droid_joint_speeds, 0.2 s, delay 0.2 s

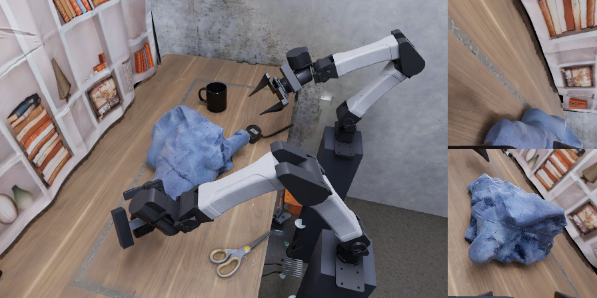R joints 7 60 35 1 -26 -50, 337 -161 169, 76 54 -36, 64 -50 59, 73. L joints 17 126 92 -3 43 -52, 555 268 115, 76 -48 -43, 25 -40 88, 73. Camera 228 751 807, 18 -71 -68, -97 -25 0

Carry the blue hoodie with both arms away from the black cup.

[0.20, 0.47, -0.05, 0.49, -0.07, -0.31, 0.01, -0.08, -0.01, -0.34, 0.46, -0.12, -0.10, 0.01]
